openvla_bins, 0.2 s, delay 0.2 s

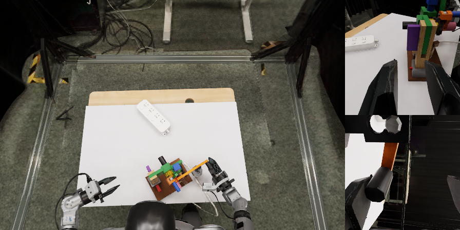R 161 206 1054, -49 -76 43, -7 -46 -88, 80. L -223 263 951, 84 -36 41, 50 80 -34, 29. Camera 1196, -1 -38 -92

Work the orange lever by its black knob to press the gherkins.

129 120 110 128 128 128 255 128 128 128 128 128 128 91
